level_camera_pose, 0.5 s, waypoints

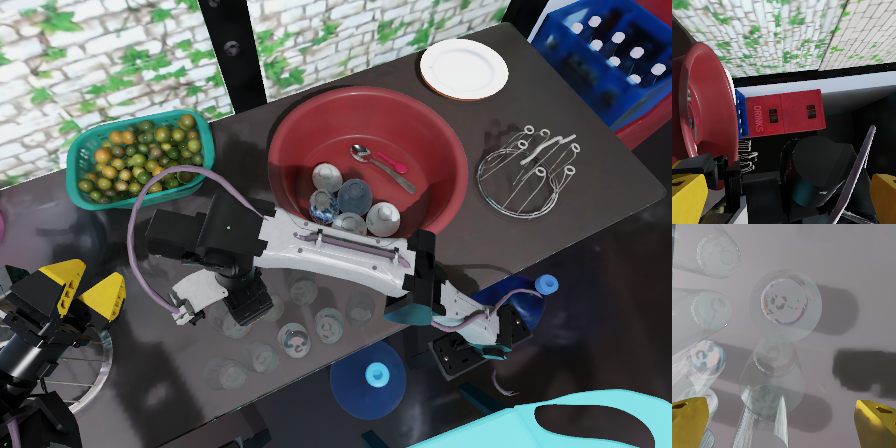R -170 619 150, -21 97 -11, -59 -4 80, 75. L -319 473 136, 51 -6 86, 4 -99 -10, 84. Camera 808, 0 91 41, 100 0 0
R457655287479597489441496580075 L420618284551494586504401490084

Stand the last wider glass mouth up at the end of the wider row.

done
